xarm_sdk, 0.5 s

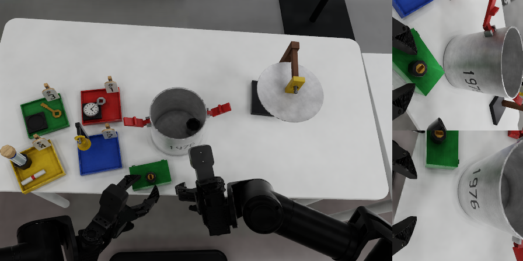R 360 -60 64, 44 9 -89, 21 -98 0, 61. L 359 79 59, 69 -44 -58, -54 -84 0, 44. Camera 168 21 962, 36 -9 -93, -2 -100 8
right.set_servo_cartesian([360.4, -60.2, 63.5, 179.8, -27.0, 12.2])
right.set_gripper_position(620)
left.set_servo_cartesian([358.7, 79.1, 58.7, -179.6, -54.8, -33.0])
left.set_gripper_position(448)

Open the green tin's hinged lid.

right.set_servo_cartesian([360.7, -60.1, 64.0, 179.9, -27.0, 12.2])
right.set_gripper_position(628)
left.set_servo_cartesian([373.2, 69.7, 48.5, -179.7, -54.7, -32.9])
left.set_gripper_position(403)
